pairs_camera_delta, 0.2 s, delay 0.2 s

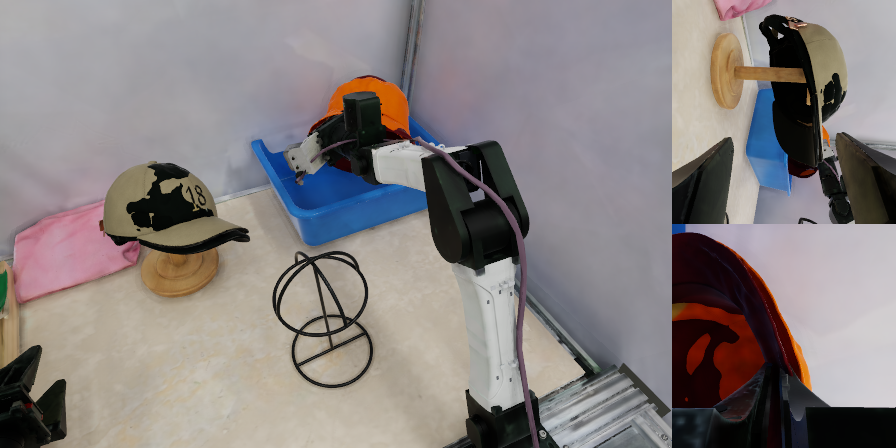R -5 -220 951, -48 -37 79, -38 -73 -57, 6. L -403 205 613, -34 -54 77, -6 -80 -59, 69. Camera 736, -1 -71 -70

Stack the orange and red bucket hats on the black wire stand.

R: position x=-7 y=-63 z=-93 rotation rx=+10.9 ry=+1.2 rz=+0.5 grip=-6 | L: position x=+0 y=+0 z=+0 rotation rx=+0.1 ry=+0.0 rz=-0.1 grip=+1
